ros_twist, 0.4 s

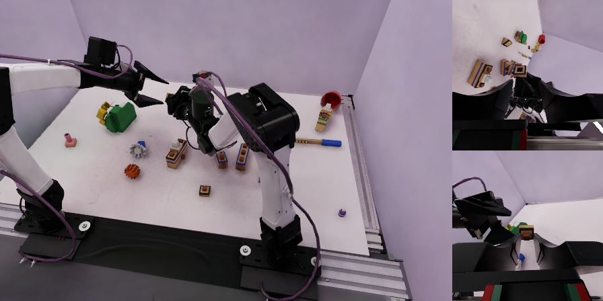R 382 59 186, 78 62 9, 58 -66 -48, 30. L 380 96 212, 57 -65 -50, 41 -30 86, 61. Camera -346 -219 727, 70 11 -71, 15 -99 0

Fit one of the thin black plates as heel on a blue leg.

right_twist: {linear: {x: 0.000, y: 0.000, z: 0.000}, angular: {x: 0.00, y: 0.00, z: 0.01}}
right_gripper: {position: 0.020}
left_twist: {linear: {x: 0.000, y: 0.000, z: 0.000}, angular: {x: 0.00, y: 0.00, z: 0.00}}
left_gripper: {position: 0.062}
